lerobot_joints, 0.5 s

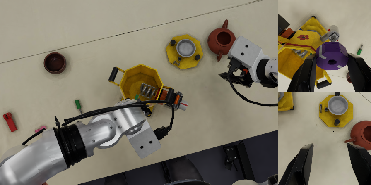R joints -118 -94 128 0 77 20 38, 303 -230 132, 42 44 -79, 72 -69 1, 47. L joints -122 53 -91 -25 -17 8 -75, 233 32 172, 14 -4 -99, -29 96 -8, 38. Camera 139 34 833, 21 -5 -98, -22 -97 0
{"right_j1.pos": -117.7, "right_j2.pos": -93.9, "right_j3.pos": 127.9, "right_j4.pos": -0.1, "right_j5.pos": 77.2, "right_j6.pos": 20.3, "right_j7.pos": 38.3, "right_grip.pos": 59, "left_j1.pos": -121.6, "left_j2.pos": 53.3, "left_j3.pos": -91.5, "left_j4.pos": -24.5, "left_j5.pos": -17.0, "left_j6.pos": 8.0, "left_j7.pos": -75.1, "left_grip.pos": 47}

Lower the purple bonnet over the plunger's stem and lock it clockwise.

{"right_j1.pos": -112.3, "right_j2.pos": -93.5, "right_j3.pos": 119.3, "right_j4.pos": 1.3, "right_j5.pos": 76.0, "right_j6.pos": 25.7, "right_j7.pos": 38.1, "right_grip.pos": 60, "left_j1.pos": -121.1, "left_j2.pos": 49.2, "left_j3.pos": -97.7, "left_j4.pos": -33.3, "left_j5.pos": -5.7, "left_j6.pos": 15.8, "left_j7.pos": -71.6, "left_grip.pos": 0}
